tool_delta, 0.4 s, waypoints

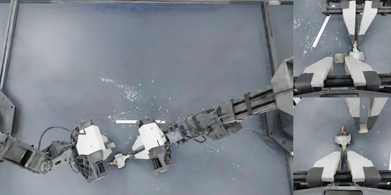R -27 777 68, -79 53 -31, -34 5 94, 5. L -93 754 87, 66 71 25, 37 -2 -93, 16. Camera 795, 1 96 29, 100 -1 0

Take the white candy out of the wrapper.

R500500500500500500495 L485489511503498498484
